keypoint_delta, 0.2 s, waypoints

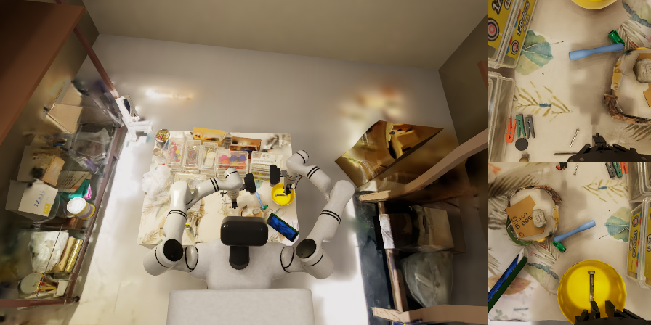R 237 1263 499, 0 100 0, 0 0 100, 17. L -23 1319 445, 0 100 0, 17 0 -98, 2. Camera 1365, 2 89 46, 100 -2 0

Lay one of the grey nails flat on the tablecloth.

R500500500500500496500500505 L491499496503500505499500495
